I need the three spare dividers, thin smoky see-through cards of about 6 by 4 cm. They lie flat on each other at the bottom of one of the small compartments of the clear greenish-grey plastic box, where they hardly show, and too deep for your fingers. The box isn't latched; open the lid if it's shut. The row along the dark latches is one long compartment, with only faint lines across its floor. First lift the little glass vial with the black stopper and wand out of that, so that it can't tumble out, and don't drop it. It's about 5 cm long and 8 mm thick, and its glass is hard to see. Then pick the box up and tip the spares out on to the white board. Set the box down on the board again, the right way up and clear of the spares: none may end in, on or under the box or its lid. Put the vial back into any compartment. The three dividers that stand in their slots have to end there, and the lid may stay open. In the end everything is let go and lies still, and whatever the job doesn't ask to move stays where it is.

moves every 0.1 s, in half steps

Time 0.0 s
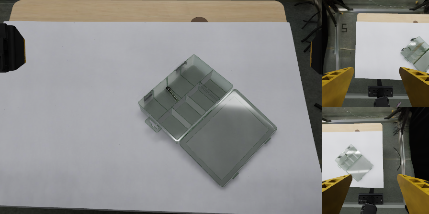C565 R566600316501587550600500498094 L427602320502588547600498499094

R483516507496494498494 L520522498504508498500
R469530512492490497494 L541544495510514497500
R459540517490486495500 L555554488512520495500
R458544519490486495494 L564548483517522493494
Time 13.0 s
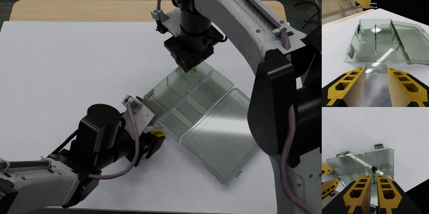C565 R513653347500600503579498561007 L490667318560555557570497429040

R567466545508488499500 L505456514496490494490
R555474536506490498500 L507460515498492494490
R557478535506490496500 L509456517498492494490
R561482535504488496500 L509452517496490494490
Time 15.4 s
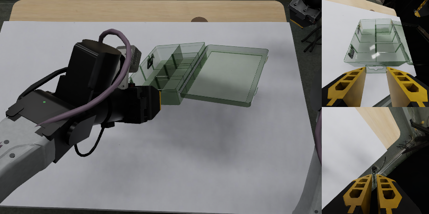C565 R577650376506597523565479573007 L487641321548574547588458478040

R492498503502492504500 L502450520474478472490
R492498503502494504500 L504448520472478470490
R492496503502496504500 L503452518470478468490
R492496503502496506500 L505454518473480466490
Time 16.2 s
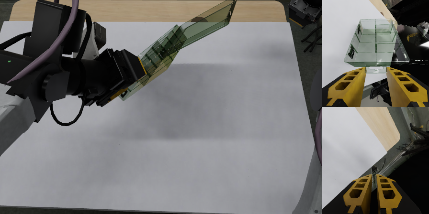C565 R576649377503597524563479575007 L481631326556573539571433522040

L493462517473482460490
L489462517473482460490
L486460519473484460490
L482462521471486460490
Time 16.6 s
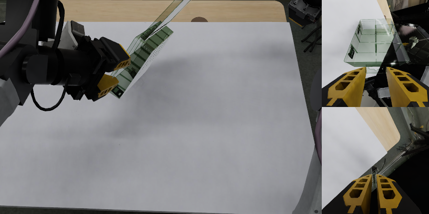C565 R576649377503597524563479575007 L476628328562569537554428544040

L480462521471488460490
L478464520471488462490
L480464519471490462490
L480464519471490462490
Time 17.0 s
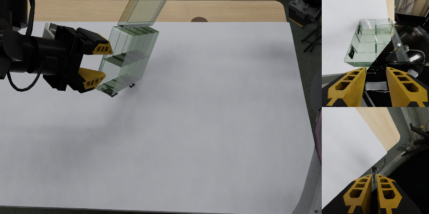C565 R576649377503597524563479575007 L469625331569566531536432564040

L478468518471492462490
L478472518471492462490
L480476521473492460490
L482478521475492460490
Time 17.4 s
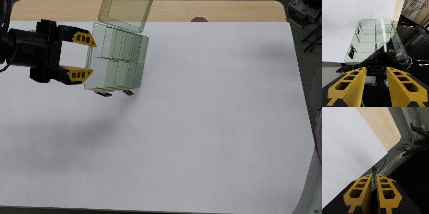C565 R576650376503597524563480575007 L463624333575561525518444581040

L482478519475492458490
L482480519475492458490
L480480521477490456490
L480480521480488454490
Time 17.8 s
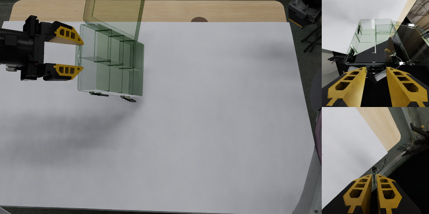C565 R576650376503597524563480575007 L458625334583552521502460591040

L480480521482486454490
L482480523482486452490
L482482523482484452490
L480486525484482451490
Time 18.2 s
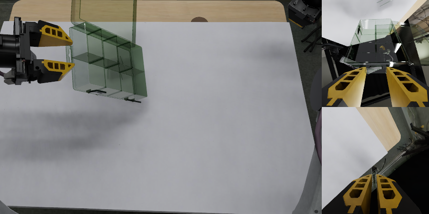C565 R576650376503597524563480575007 L454625335589540522487476596040

L480488523486482453490
L482490523489482457490
L484490523495484463490
L493488517498488472490
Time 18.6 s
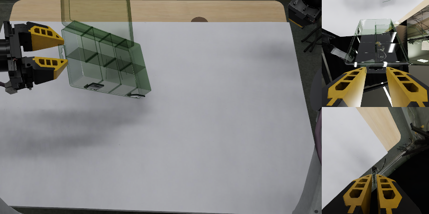C565 R576650376503597524563480575007 L450625337592529526476488596040

L493494515496490472490
L491498513494488471490
L487502517494486469490
L485500517494486469490
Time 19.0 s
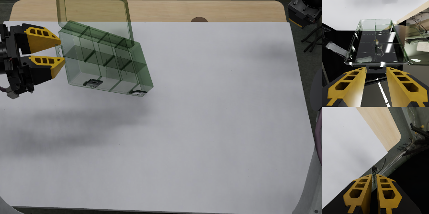C565 R576650376503597524563480575007 L449625337593522528471498596040

L491500513498488476490
L493500517507490485490
L497494514509492489490
L499494510503494488490
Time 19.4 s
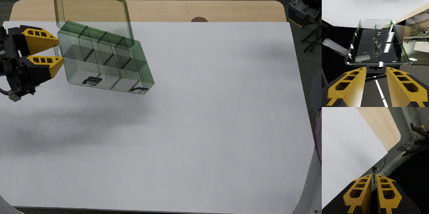C565 R576650376503597524563480575007 L448626338594519530470500595040

L499494508503494488490
L499494508503494488490
L499498508503494490490
L500502506501496492490
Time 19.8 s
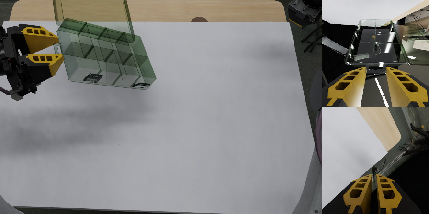C565 R576650376503597524563480575007 L448625339594515532468500595040

L498502504
hold
hold
hold
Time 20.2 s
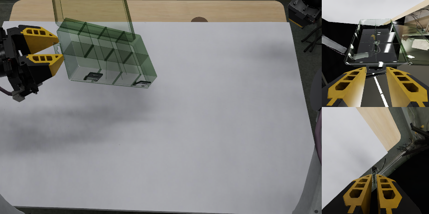C565 R576650376503597524563480575007 L448625339594513533467501594040

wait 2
L510492497509508513490
L520486496518514526490
L531478492527518536490
L539466487529522540490
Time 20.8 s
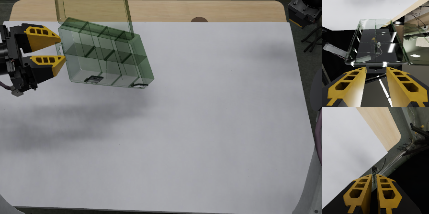C565 R576650376503597524563480575007 L449626339593519530472488595040

L544458481529522542490
L541464483529522542490
L539470485531520545490
L537470487533520545490
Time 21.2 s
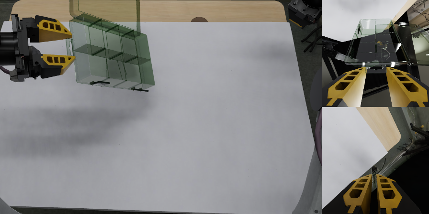C565 R576650376503597524563480575007 L455622337591533523486471595040

L537470487535518543490
L537472487537516543490
L539476487539516541490
L539482483537516539490
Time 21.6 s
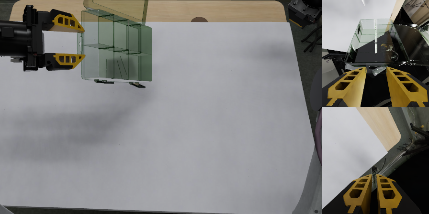C565 R576650376503597524563480575007 L461619337586545523503450587040

L540494479535514537490
L540500479535514537490
L540500479537512537490
L542498479539512537490
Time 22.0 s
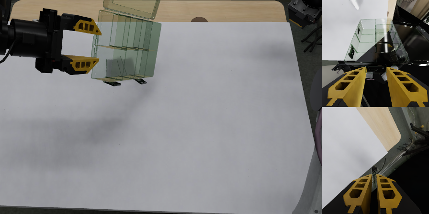C565 R576650376503597524563480575007 L468619335580554526520436574040

L542500479539512535490
L542502479539512535490
L540510481541514535490
L540514481541514537490
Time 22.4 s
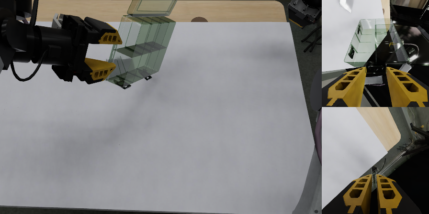C565 R576650376503597524563480575007 L477620331575560529536427558040

L537518483541516537490
L535520485543516540490
L529520486543518540490
L525520488543518542490
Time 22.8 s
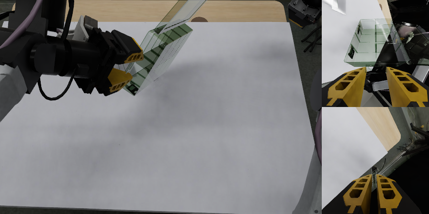C565 R576650376503597524563480575007 L484625328569566530554425539040

L521514492545518542490
L517512493545520542490
L512508497547520542490
L508506499547520540490
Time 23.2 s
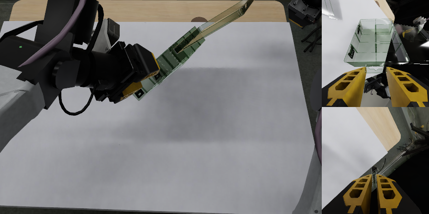C565 R576650376503597524563480575007 L489629325562572532570431519040

L506506500549520540490
L504506500551520538490
L504506502551522536490
L500506502551522534490
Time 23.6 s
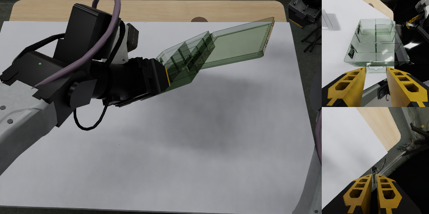C565 R576650376503597524563480575007 L492633323556574537581441495040

L500508502552522532490
L498508502554522532490
L498508502554522530490
L498510502554522528490
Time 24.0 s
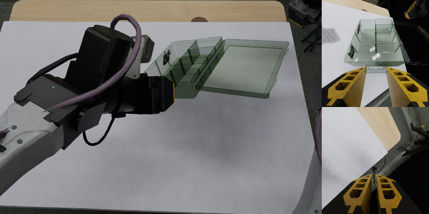C565 R576650376503597524563480575007 L494638322554572544584455471040

L498512502554522526490
L498512502554522524490
L496514502552522522490
L496514502553524520490
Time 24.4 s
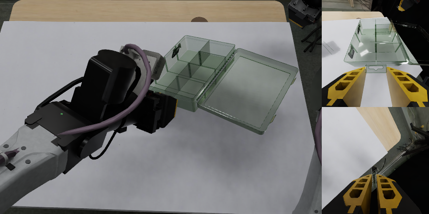C565 R576650376503597524563480575007 L495643321556565551581470449040

L496516502553524518490
L498518500553524518490
R473498488498498502500 L498516498543520515490
R444498477494496502500 L500516498535516513490
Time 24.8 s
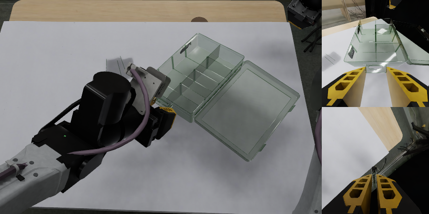C565 R575653375502598521563482575007 L495648320560557556574488434040

R422488468492494501500 L502516500531512509490
R431462483502494500500 L502512502521508508490
R431446481506494500500 L500522500513504507490
R434444473504496500500 L500524502516502503490
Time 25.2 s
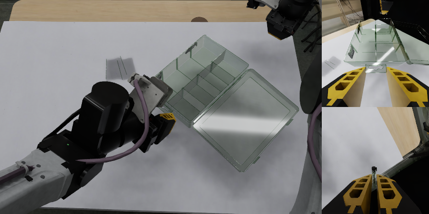C565 R564656371501599514560488579007 L496652320562553557570496428040

R424448468502494500500 L500530502516502501490
R438454477 L498526500510500503490
R434458475502496500500 L496528500506498502490
R434460471500496500500 L498524504508496501490
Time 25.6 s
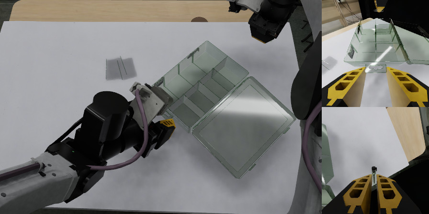C565 R553655367500599511556491582007 L496658320564551557568498426040

R420458466498496500500 L498532506508496501490
R436456475 L496526504506494500490
R436456475502498502500 L496526502504494502490
R436458471500496502500 L496522504506494500490
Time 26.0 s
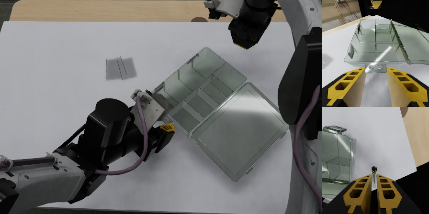C565 R543655362501600506553495585007 L496664320564551558567499426040

R422458466500496502500 L498526506506494500490
R436458477 L496522504504494502490
R436458475504496502500 L496518504502494504490
R434460469500496504500 L498514506504494502490
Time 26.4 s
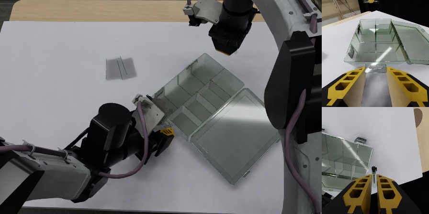C565 R532655358501600501550498587007 L496669319563552557567498426040

R422462466498496504500 L497514508504494502490
R414474465502496504500 L498510506504494502490
R422484472506498506500 L496508504502494504490
R438494469502500506500 L494506502502494504490
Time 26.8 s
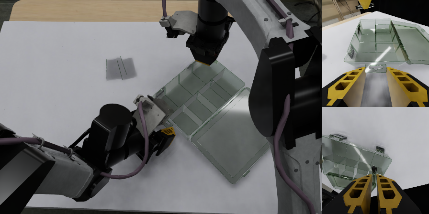C565 R521657352502600497546502589007 L496669320564552557567499426040

R462484477504502506500 L494504502502494502490
R469480484508502507500 L494504502502492502490
R473480484508502507500 L494506502502492502490
R471480482508502507500 L494504502500492502490
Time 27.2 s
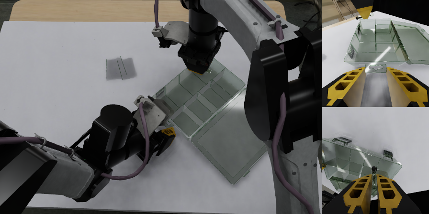C565 R517660349503600495546503589007 L497670320564551558567500426040

R473478484508502507500 L492504501500494502490
R475476488508502507500 L494502502
R479474490509502507500 L494502502
R479474490509502509500 L494502502
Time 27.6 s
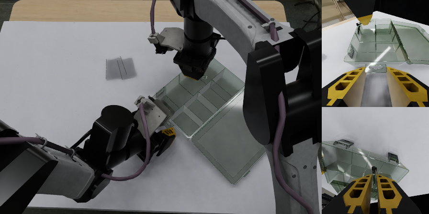C565 R515663347503600496547502588007 L497670320563551558567501426040

R479472488508500507500 L494502502
R477472490508500507500 L496502500
R478470494508500507500 L496502500
R482466497508500507500 L496502500
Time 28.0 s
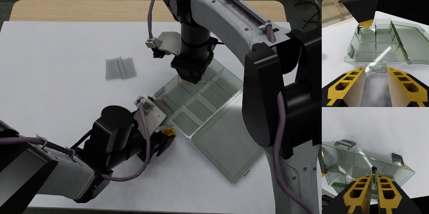C565 R514665346503600495547503588007 L496670320563551559568501427040

R486464499507500509500 L496502500
R486464499507500509500
R486464499507500509500
R488462499508500507500
R488466501508500507500
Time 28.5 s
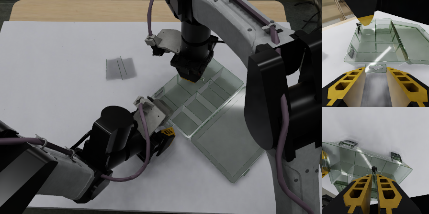C565 R513662346501600498547501588007 L496670320562552559568501427040

R490480499506500504500
R494494500
hold
R500504498
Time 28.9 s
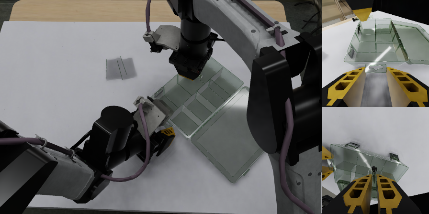C565 R512659346499600500547501588007 L496670320562552559569501427040

R502504498
R502504498
hold
hold
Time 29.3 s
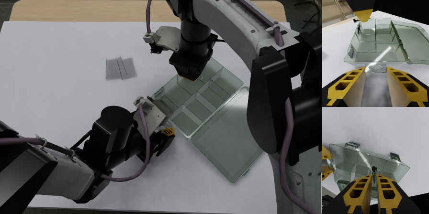C565 R512660345500600499547501588007 L496670320562552559569501427040

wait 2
R508514505500484500500
R515526507500468500500
R518534505498456500500
R514536503498448498500
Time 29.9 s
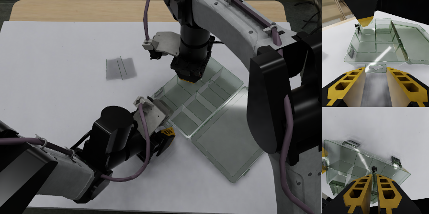C565 R512663346499600500534500594007 L496670320562552559569501427040

R512538503498446498500
R512542501496448498500
R514540501496462498500
R512540501494476498500
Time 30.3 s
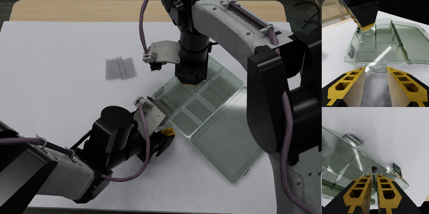C565 R512667346498600501512499599007 L496670320562552559569501427040

R514534501494504498500
R514532501494526498500
R514532499492542497500
R514532499492552497500
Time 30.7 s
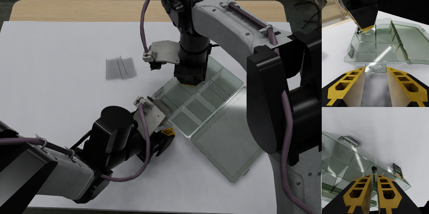C565 R512668347498600502521498598007 L496670320562552559569501427040

R514534499492556497500
R514538497492560497500
R514546499492560497500
R514550497492560497500
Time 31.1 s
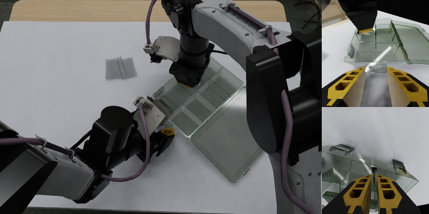C565 R512669346498600503546498589007 L496670320562552559569501427040

R514552499492556497500
R514550499490554497500
R514544497490540497500
R514538499490528497500
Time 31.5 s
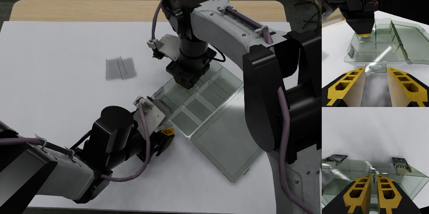C565 R512672347498600503564499577007 L496670320562552559569501427040

R514532499492518497506 L500500500500500500514
R514530499492512497506 L500500500500500500513
R514528501492508497511 L500498502502500500527
R514528503492506497507 L507486511506500498518
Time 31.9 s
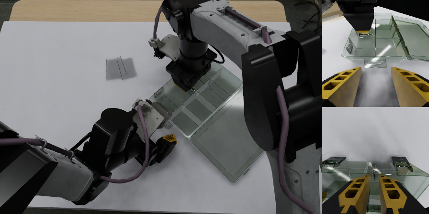C565 R512673346499600502568499573017 L495672319561554558569499428065

R509504507494504498500 L496472500506502498509
R507474511 L485460489506502498500
R505444516 L474444476506502498500
R502428520 L464438471504502502500
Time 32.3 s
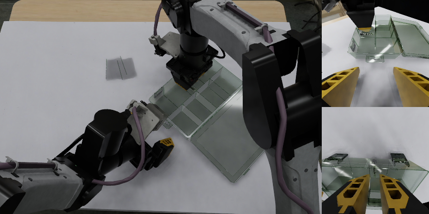C565 R513669346500600498568501573018 L491668315559557557570499428069

R512418527504502500507 L462438469502502504500
R519412534506502502507 L466436469504504502500
R540430551510502503516 L472440474504506502500
R556456559510500503513 L477446480504506502500
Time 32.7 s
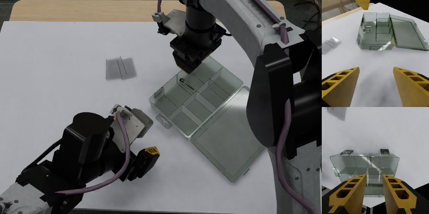C565 R515654351499600502570499571034 L484662308556563554571498429069

R560476557506498500506 L485446487506506500500
R543496538 L498446502510506497500
R534502533500494498513 L507454511512506495500
R528500528500494498513 L509466513510506497500
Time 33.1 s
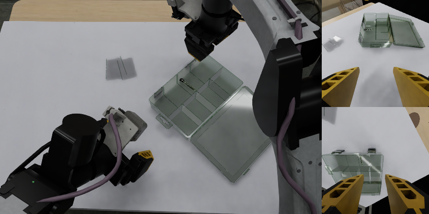C565 R522651357498600504570498571046 L482659306556563554570499429069

R532496531500496498507 L507472511508504497500
R534498529 L507472511508504497500
R530502524500496500500 L507472511506504496500
R524504522 L507476511506504498500
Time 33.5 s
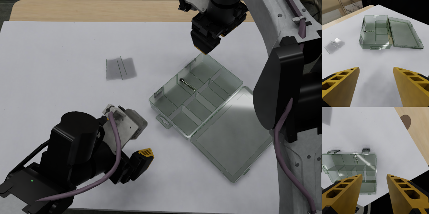C565 R525649360498600505570498571050 L482657307557562555569500428069

R523504518 L506484506
R521504518500496500500 L502494502
R521506518
R519506516
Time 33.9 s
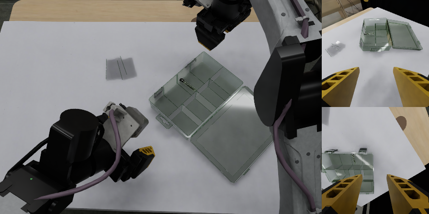C565 R527648362498600506570497572050 L483655307558561555568501427069

R515508513
R511510509
R509510507
R510510505
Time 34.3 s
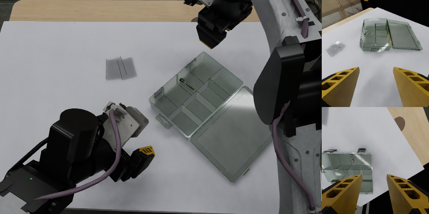C565 R528648363498600506569497572050 L483655307558561555568501427069

R510510505
R508510505
R504506502
hold
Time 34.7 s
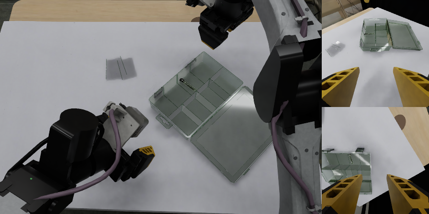C565 R529650363498600505569498572050 L483655307558561555568501427069

hold
hold
hold
hold
